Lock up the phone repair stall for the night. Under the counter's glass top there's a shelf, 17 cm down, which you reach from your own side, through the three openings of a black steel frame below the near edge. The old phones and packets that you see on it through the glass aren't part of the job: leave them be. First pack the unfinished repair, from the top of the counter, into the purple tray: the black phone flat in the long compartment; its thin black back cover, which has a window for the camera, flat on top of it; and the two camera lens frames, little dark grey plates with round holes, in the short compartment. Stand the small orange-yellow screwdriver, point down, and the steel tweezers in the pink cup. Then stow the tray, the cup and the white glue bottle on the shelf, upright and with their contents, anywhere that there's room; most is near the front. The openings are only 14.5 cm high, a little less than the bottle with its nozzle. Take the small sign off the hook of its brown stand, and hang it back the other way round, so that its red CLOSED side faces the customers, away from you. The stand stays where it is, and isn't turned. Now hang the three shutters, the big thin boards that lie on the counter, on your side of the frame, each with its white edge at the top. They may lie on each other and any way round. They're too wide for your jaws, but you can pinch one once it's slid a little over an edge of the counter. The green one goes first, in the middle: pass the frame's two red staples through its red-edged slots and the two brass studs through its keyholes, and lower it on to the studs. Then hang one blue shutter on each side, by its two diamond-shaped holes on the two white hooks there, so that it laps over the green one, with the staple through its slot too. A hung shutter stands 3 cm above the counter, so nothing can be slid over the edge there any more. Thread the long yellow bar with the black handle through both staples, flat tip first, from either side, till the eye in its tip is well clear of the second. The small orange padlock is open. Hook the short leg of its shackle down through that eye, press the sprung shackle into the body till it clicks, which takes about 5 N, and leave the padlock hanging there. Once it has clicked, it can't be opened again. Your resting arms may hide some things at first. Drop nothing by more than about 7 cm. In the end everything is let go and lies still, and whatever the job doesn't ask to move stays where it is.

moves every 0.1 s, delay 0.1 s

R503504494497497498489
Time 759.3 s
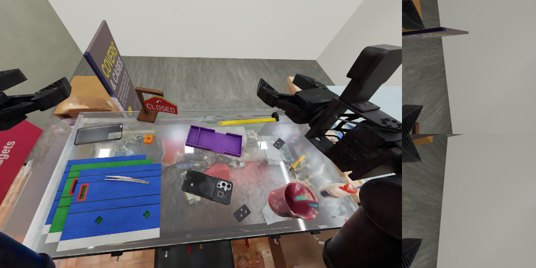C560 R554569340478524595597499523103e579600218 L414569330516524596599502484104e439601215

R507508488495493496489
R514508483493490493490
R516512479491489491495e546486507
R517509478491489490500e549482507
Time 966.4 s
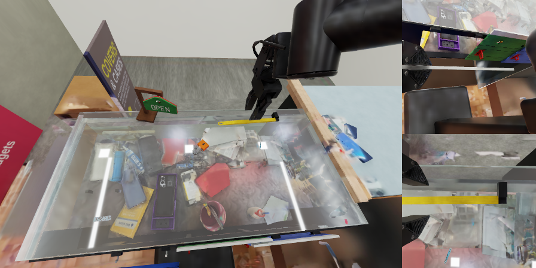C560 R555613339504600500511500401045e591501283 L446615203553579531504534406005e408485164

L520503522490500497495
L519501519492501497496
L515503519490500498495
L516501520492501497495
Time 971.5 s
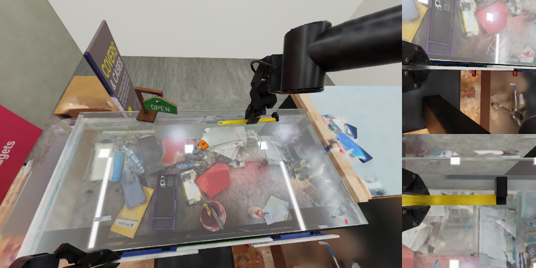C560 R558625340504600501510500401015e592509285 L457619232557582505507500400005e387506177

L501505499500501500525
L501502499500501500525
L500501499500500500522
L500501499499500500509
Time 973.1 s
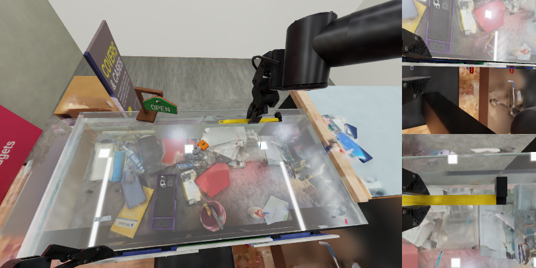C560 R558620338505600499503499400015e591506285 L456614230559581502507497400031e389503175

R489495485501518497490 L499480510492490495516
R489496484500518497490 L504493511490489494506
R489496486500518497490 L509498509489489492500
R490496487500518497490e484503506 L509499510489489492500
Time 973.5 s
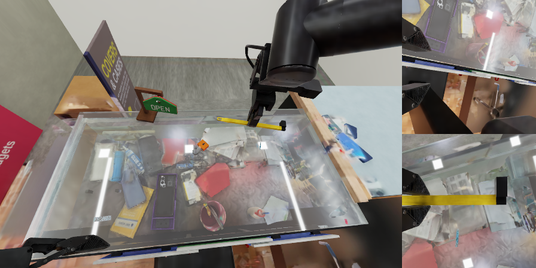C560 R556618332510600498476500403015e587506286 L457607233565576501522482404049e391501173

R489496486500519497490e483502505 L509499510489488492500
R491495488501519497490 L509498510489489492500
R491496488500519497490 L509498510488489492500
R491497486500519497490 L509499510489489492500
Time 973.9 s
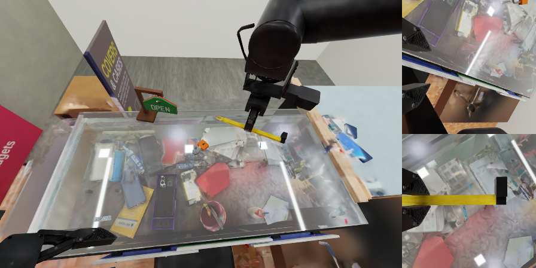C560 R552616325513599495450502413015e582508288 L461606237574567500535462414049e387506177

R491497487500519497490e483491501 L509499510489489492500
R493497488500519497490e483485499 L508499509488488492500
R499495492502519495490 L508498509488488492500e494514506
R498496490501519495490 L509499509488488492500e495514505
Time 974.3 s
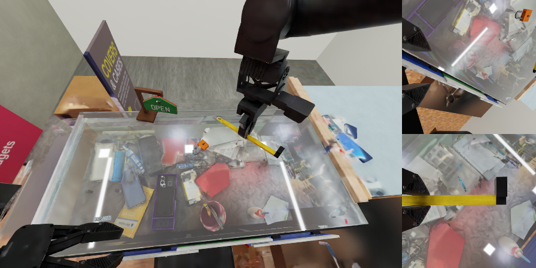C560 R547616318515598489428503430015e576506289 L464606240581559503543444429049e384510181

R497496489501519495490 L509498511489488492500
R497497490501519495490 L509498510489489492500
R498497488501519495490 L508499509488489492500
R497497488501519496490e505493497 L509499509488488492500
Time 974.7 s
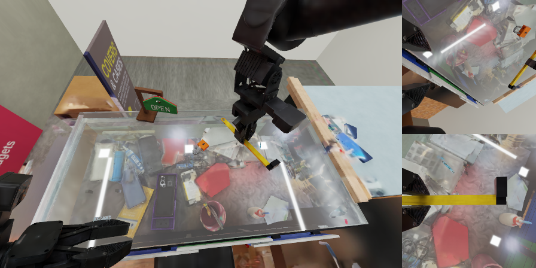C560 R545615312517597485412508454015e573501287 L468605245586550508546428448049e382515184

R497496487500519496490e510495497 L509500508488488492500
R494497485500519497490 L509500507488488491500
R494497485500519497490 L509499508488488491500
R495497486500519496490 L508499508488488492500
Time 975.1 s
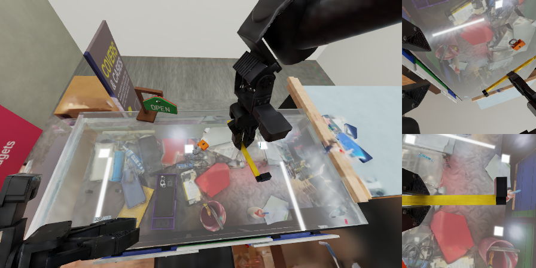C560 R542614305517596480403513480015e575498286 L471604248590541516544415470049e380517187

R495497487500519496490e512495496 L508499508488488492500
R494497486500518496490e515496496 L509500508488488492500
R490497484500519498490 L509500508488489492500
R490496484500519497490 L509499508487489491500
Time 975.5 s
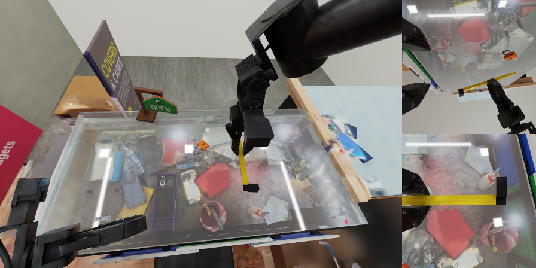C560 R539614299516595475402518508015e578495284 L475604252590534526537407493049e379520189

R493496486500519496490 L509499508488488491500
R494497486501518496490e508494495 L509500507488488492500
R494497485501518496490e511496496 L510499506487488492500
R490496483500519498490 L510498507487488491500
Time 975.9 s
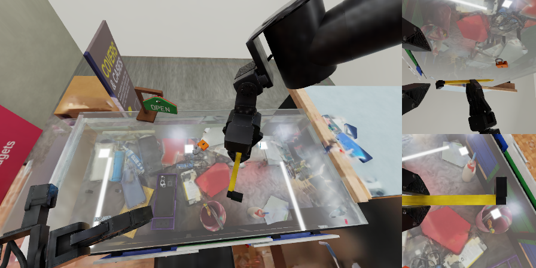C560 R537613293514595471409524535015e579492282 L478604256589529536525404516049e379522192

R490496485500519498490 L509499506490490492500
R491497487500519497490 L507499504492492494500
R491497487501518497490 L504499502495496497500e500505498
R491497486501518497490 L502499500
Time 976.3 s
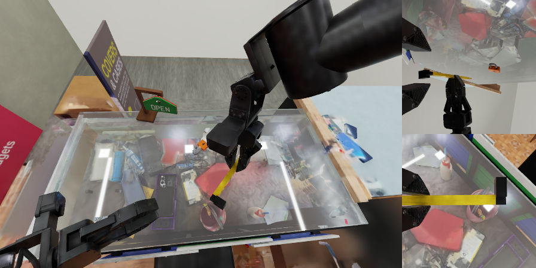C560 R533612286509594467424528559015e581489281 L481603258586526544513406531049e378524193

R491497486500518497490e504498498 L500498503
R491497486501518496490e505501499 L499499502
R489497485500519497490
R490497484500518498490
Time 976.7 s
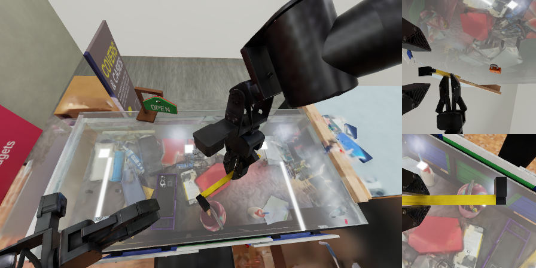C560 R530611280504593465445532578015e581488280 L481603258586526544512406532049e378525193

R491498487501518497490
R491497487501518497490
R491497487501518497490
R491498487500518497490e502503501
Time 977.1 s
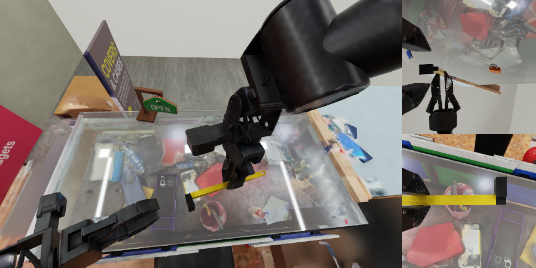C560 R527611273499593464471534589015e580487280 L481603258586526544512406532049e378525193

R491498487500518496490e502504502
R490498485500519497490
R490498486501518497490
R492498487501517497490
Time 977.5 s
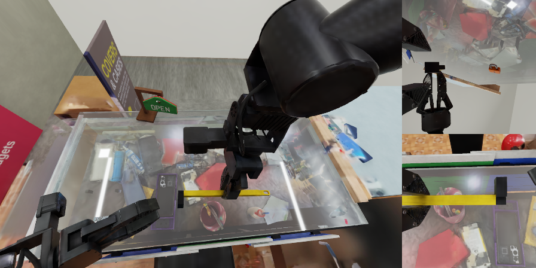C560 R523610267493593465499535594015e580488280 L481603259586526544512406532049e378525193

R495498494501510498490
R497499496500508498490
R496499495500510498490e503502501
R496499495501510498490e505503501
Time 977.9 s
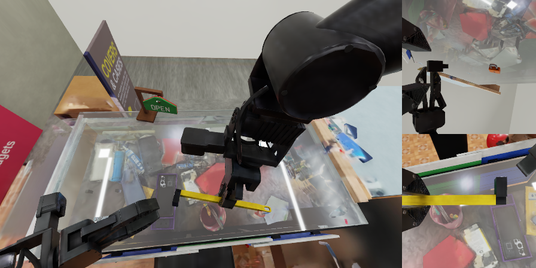C560 R521610263491594466516535592015e580487280 L481603259586526544512406532049e378525193

R496499494500508499490
R496499494500507499490
R496500495501508499490
R497500496501508499490
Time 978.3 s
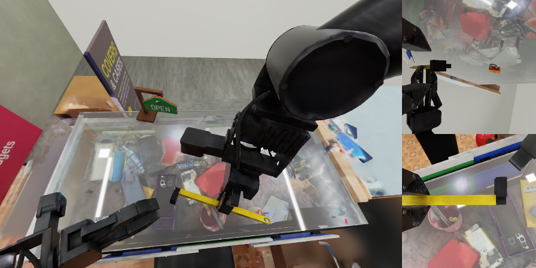C560 R520610260489594467528535589015e581488280 L481603259586526544512406532049e378525193

R498499498500505499490
hold
R499500503
R500500503
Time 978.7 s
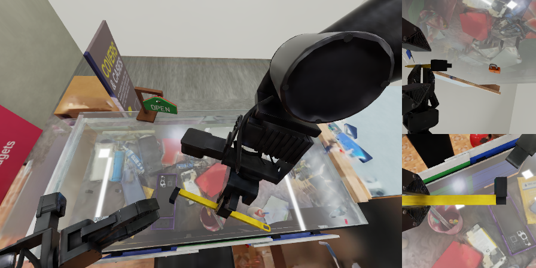C560 R519610258488594468533534588015e581487279 L481603259586526544512406532049e378525193

R500500502
hold
R500500502
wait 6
L506504504500501499494
L513508509501501499494
L516508510501501499495
L515506508
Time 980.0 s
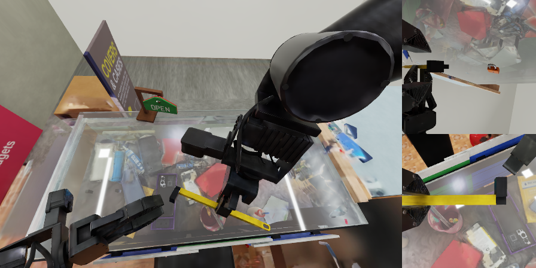C560 R519610259488594468534534588015e580487279 L483605261586525544511406531045e378528197

L512505507
L509503505
L507503504
L506503504
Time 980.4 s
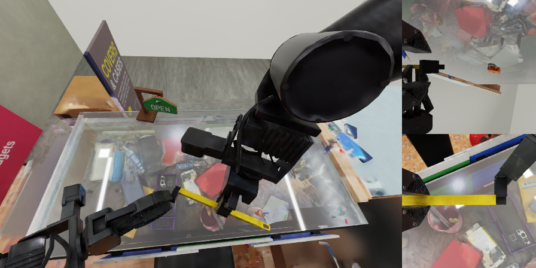C560 R519610259488594468534534588015e580487279 L487607264586525544511406531044e377533202

L506503504
L506502504
L506502504
L506502503
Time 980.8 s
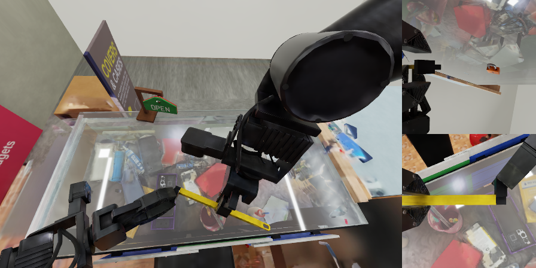C560 R519610259488594468534534588015e580487279 L490608266586525544511406531044e377535205

L504502502500501500465
L501501500500501500465
L500500500500500500473
L500500500500500500488
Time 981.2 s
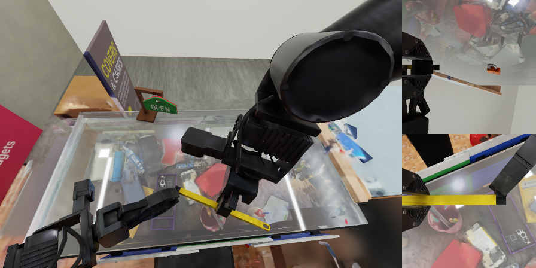C560 R519610259488594468534534588015e580487279 L491608266587525544511406531022e377536206

L500500500500500500488
L500500500500500500488
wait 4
R500500500500500500531
R500500500500500500531
R500500500500500500526
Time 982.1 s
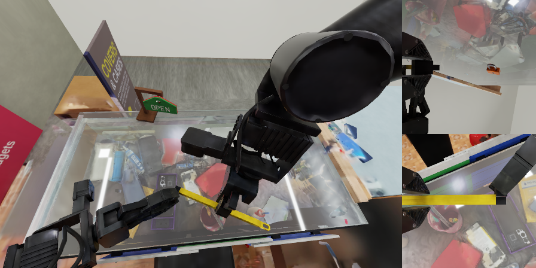C560 R519610259488594468534534588027e580487279 L491608266586525544511406532022e377536206

R500500500500500500510
hold
hold
hold
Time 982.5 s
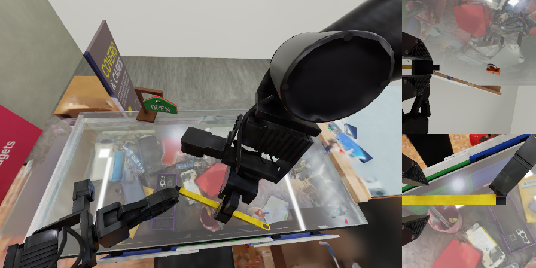C560 R519610259488594468534534588045e581486279 L491608266586525544511406532022e377536206

hold
R502486504
R503472509
R502466518502498500515
R502466521503496500515
R501471519503496500512
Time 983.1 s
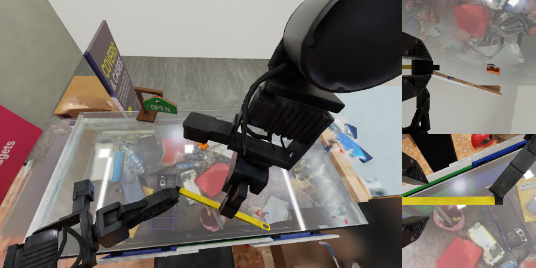C560 R521599263489594467533534588052e582482275 L491608266586525544511406531022e377536206

R497489522505490499505 L492499489
R496504525507484497500 L484497478501498500490
R494509520505485497500 L479498471501497501490
R495508516504487497500e485511512 L478499469500497502490
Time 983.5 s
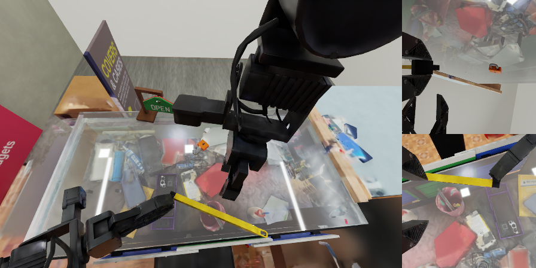C560 R520596272496596474519527594060e579480275 L487607261586524545511405529022e377532201

R496507515504488498500e489513511 L477499469500496501490
R494507513503488498500 L477499469501496501490
R495507514503488498500 L478501467501496501490
R495507515504488498500 L478500468501496501490
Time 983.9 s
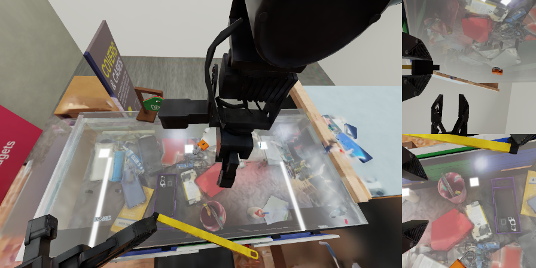C560 R519599279503598479503520598060e573483278 L478606249584523549511404527022e379522190

R498505508502493498500 L486502480500497501490e507487483
R498505508502493498500e496512508 L486504481501496501490e507490484
R497506514504490498500e496515510 L483502476503496501490
R494507513503488499500 L479504469502494501490
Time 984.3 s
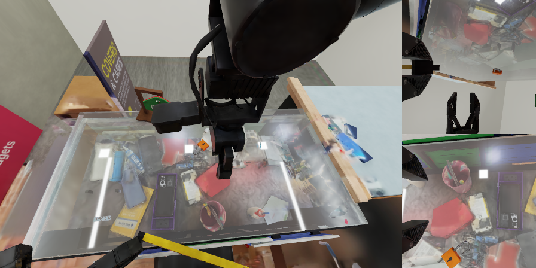C560 R518601285509599485491515598060e570486280 L472605240581522554510404524022e382517183

R496505506501493499500 L487503480501496501490
R496505507502493498500 L487507480501496500490
R496506513503490498500 L483509476505495500490
R496508515504488498500e494512507 L481513469504494500490
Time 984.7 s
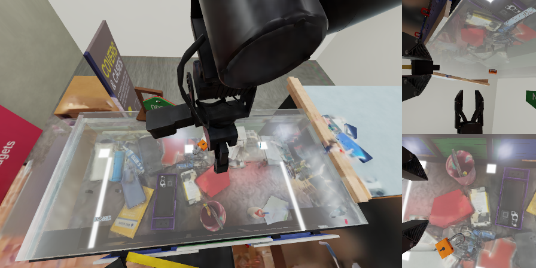C560 R516603290512599491478512597060e567489282 L465607231577520561509403520022e383515180

R498508516504488497500e496514507 L481517473505494499490
R495509512503488498500 L481522478506494499490e499531496
R496508513503488498500 L482524481506494499490e502534491
R498508514503488497500 L480527490506494499490
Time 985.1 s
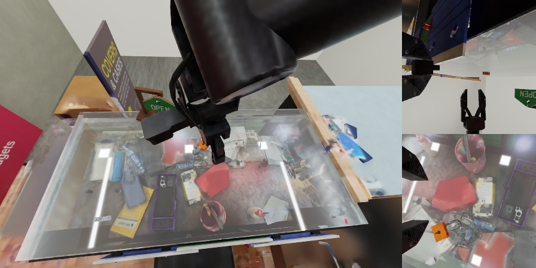C560 R515606297516599499462507592060e564492284 L456614220571515569507401514022e383524178

R498508516504488497500e495509504 L481530496506495499490
R497508516505488497500e497511505 L480530501507494499490
R497509512503489498500 L480531506506494499490
R496508513503488498500 L480532508505496499490
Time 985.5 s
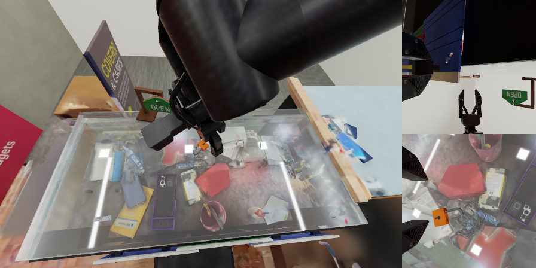C560 R513608305519598509447503585060e562494285 L448625216565508575504400508022e388536170

R498508516504488497500 L480532509505496499490
R498506514504490497500e499510504 L481532510504497499490
R499505510503493498500e504513506 L483528511503497499490
R498506504501495499500 L485523511503498500490e514527497
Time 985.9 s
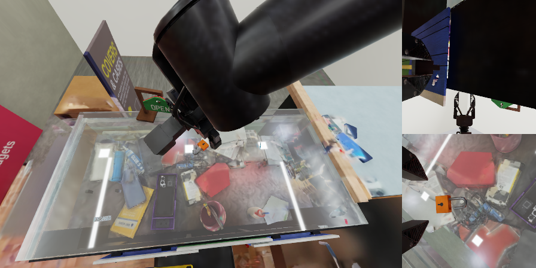C560 R512611311520596517435500576060e560496286 L440638218562504579501400504022e394549166

R498504504501496499500 L489519508
R500502503e505508504 L493512506502498500490
Re508511505 L495510505
R499502497 L496510502
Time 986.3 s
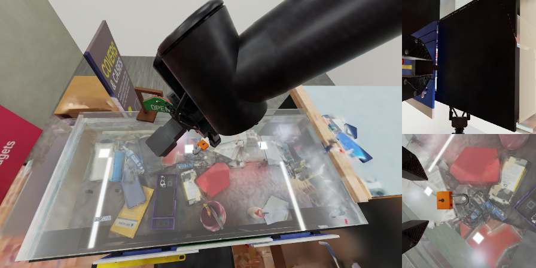C560 R512612313521596520432500573060e561499287 L436644221560501580501400501022e398557165

R498501498 L495509503
L496507503501499499490
Re507509503 L497507503
Re508511504 L498507502
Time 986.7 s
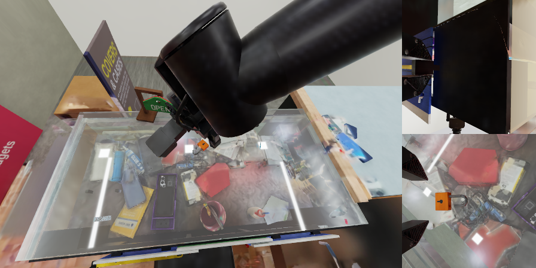C560 R512612313520596520432500573060e562501288 L434647221559500581500400500022e400561166

R499502496 L498506502
R499501498 L498506502
L499504501
hold
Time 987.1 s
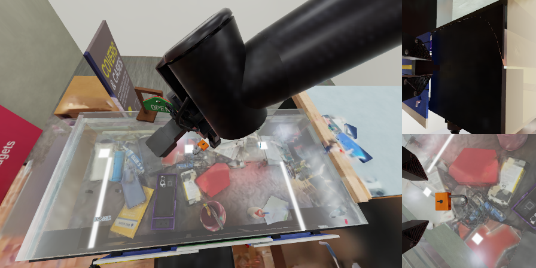C560 R512612313520596519432500573060e564503289 L432650222559500581500400500022e401564167

hold
hold
L506499503
L510498506500501499490
L513497505
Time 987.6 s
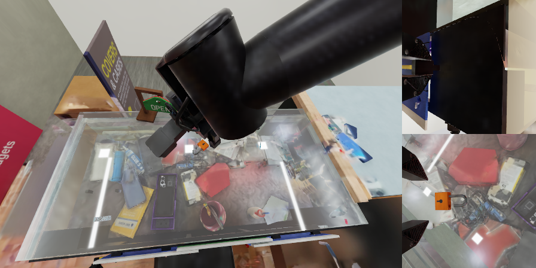C560 R512612313520596519432500573060e564503289 L434650223559500581500400500022e401564167

L514498503
L515499501
L515500500
L517500500
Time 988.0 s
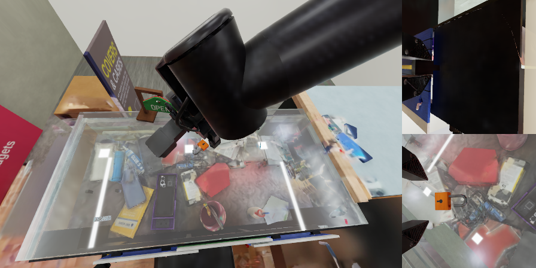C560 R512612313520596519432500573060e564503289 L439649224560500580500400500022e402564166

L519499500
L521499500
L523499501
L527499501
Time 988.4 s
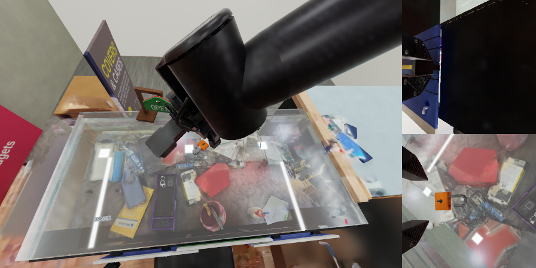C560 R512612313520596519432500573060e564503289 L447649225560500580500400500022e404564164

L530499501
L534499501
L537499502e519505487
L524498502e515503490
